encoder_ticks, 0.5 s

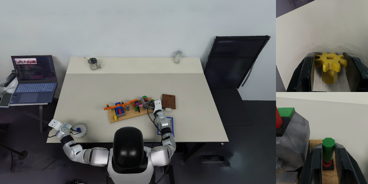R joints -35 -27 16 29 34 8 5, 439 -151 62, 93 27 -27, 27 -96 -1, 14. L joints -21 54 24 37 -78 50 48, 225 470 12, 22 50 -84, 91 -43 -1, 35. Camera -180 -18 1068, 57 -2 -82, 0 -100 2
1646,1742,2234,2380,2434,2143,2106,14,1814,2666,2326,2471,1166,2614,2591,35

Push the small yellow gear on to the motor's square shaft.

1644,1745,2234,2390,2431,2134,2108,0,1891,2603,2454,2143,955,2719,2845,0
